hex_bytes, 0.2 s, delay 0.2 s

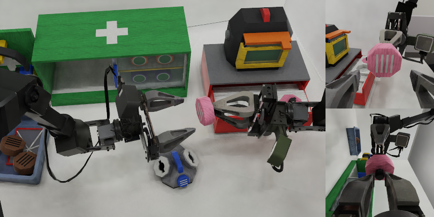R 112 612 406, -100 -1 8, 1 -100 -2, 17. L 43 614 388, 97 2 26, 26 1 -97, 68. Camera 826, 0 83 55, 100 0 0

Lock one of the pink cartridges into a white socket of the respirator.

8057FE80680080B80FFFF800800800800800800000
